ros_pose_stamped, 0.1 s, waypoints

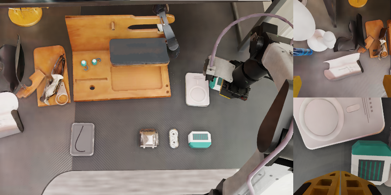R 323 -328 41, -2 21 -98, 95 -31 -8, 0. L 271 324 314, 47 0 -88, 3 -100 1, 94. Camera 2 -4 870, 33 -12 -94, -3 -99 11
right_pose: {position: {x: 0.3229, y: -0.3276, z: 0.0408}, orientation: {x: -0.806, y: -0.582, z: -0.054, w: 0.088}}
right_gripper: {position: 0.0000}
left_pose: {position: {x: 0.2711, y: 0.3242, z: 0.3140}, orientation: {x: 0.970, y: 0.016, z: 0.244, w: 0.003}}
left_gripper: {position: 0.0940}

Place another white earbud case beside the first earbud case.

right_pose: {position: {x: 0.3317, y: -0.3304, z: 0.0635}, orientation: {x: -0.803, y: -0.587, z: -0.076, w: 0.065}}
left_pose: {position: {x: 0.2712, y: 0.3241, z: 0.3143}, orientation: {x: 0.970, y: 0.016, z: 0.244, w: 0.003}}
